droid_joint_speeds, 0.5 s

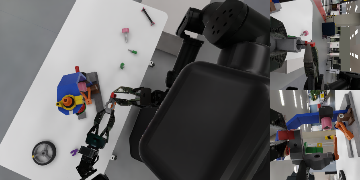R joints -20 -43 101 -101 168 38 74, 288 -49 223, 95 30 -3, -30 95 8, 22. L joints 0 40 -36 -89 22 -21 -54, 289 25 181, 4 -98 -20, -100 -4 0, 26. Camera 161 16 958, 7 -16 -98, -93 -38 0

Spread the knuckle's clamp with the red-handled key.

[-0.32, -0.29, 0.25, 0.07, -0.25, 0.34, -0.76, 1.00, 0.00, 0.00, 0.00, 0.00, 0.00, 0.00, 0.00, 1.00]
